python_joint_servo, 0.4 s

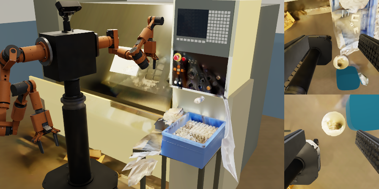R joints 121 -68 -82 -117 30 135 8, 365 -393 280, 24 3 -97, -1 -100 -4, 72. L joints -2 107 35 113 -72 122 10, 255 470 503, 0 -1 -100, 100 3 0, 72. Torso joints 30. Base. Camera 1480 -960 992, -63 70 -34, 74 67 0
right.servo_j([2.118, -1.180, -1.440, -2.042, 0.518, 2.353, 0.141])
right.gripper.move(0.072)
left.servo_j([-0.031, 1.873, 0.618, 1.978, -1.254, 2.133, 0.180])
left.gripper.move(0.072)
torso.move(0.030)
base.move(0.000, 0.000, 0.000)

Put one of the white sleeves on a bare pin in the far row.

base.move(0.019, 0.006, -0.037)
